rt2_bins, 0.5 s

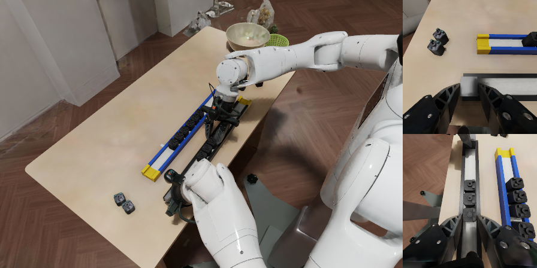R 425 14 44, -4 44 -90, 100 8 -1, 31. L 395 270 34, 50 4 -87, 9 -100 0, 33. Camera 117 498 799, 37 -50 -78, -80 -60 0

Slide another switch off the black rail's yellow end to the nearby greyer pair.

0 130 106 129 128 128 128 255 128 128 128 128 128 128 198
